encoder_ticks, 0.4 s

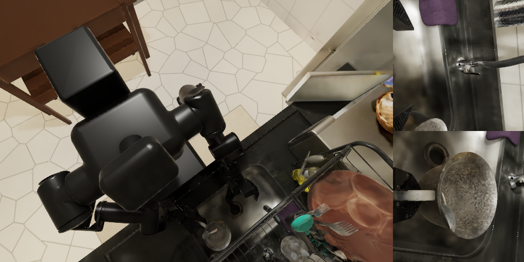R joints 3 -24 49 -110 -38 34 -33, 314 25 25, 58 33 -74, 39 -92 -10, 9. L joints 35 10 4 -137 6 44 -5, 361 235 128, 78 -10 -62, -15 -99 -2, 103. Camera 198 63 1181, -25 17 -95, 57 82 0
2085,1778,2601,797,1611,2438,1669,9,2443,2158,2093,488,2111,2547,1990,103

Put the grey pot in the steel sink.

1930,1844,2726,1032,1655,2339,1744,0,2443,2158,2093,488,2111,2547,1990,103
